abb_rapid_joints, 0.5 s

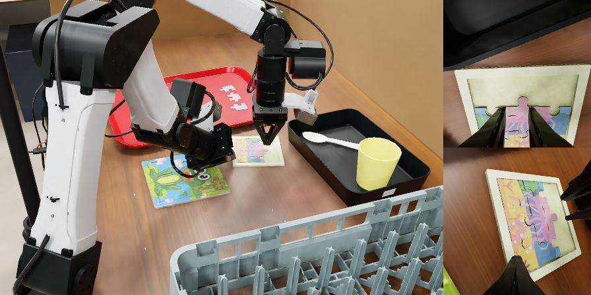R joints 52 117 51 24 22 -29, 334 85 18, 71 33 -63, 70 -45 56, 0. L joints -17 132 106 -63 0 0, 422 106 34, 1 -1 -100, -30 -95 1, 20. Camera 101 -631 570, 23 78 -58, 96 -28 0
T_ROB_R: MoveAbsJ [51.8,116.8,51.4,24.2,22.3,-28.9], vmax, fine, tool0;
T_ROB_R: g_MoveTo 0.0;
T_ROB_L: MoveAbsJ [-17.3,131.9,105.6,-63.0,0.0,-0.4], vmax, fine, tool0;
T_ROB_L: g_MoveTo 19.6;

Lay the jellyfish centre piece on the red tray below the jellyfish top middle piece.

T_ROB_R: MoveAbsJ [52.0,117.5,52.6,22.2,22.7,-28.6], vmax, fine, tool0;
T_ROB_L: MoveAbsJ [-18.1,132.4,105.9,-61.8,-0.6,-1.6], vmax, fine, tool0;
T_ROB_L: g_MoveTo 19.3;
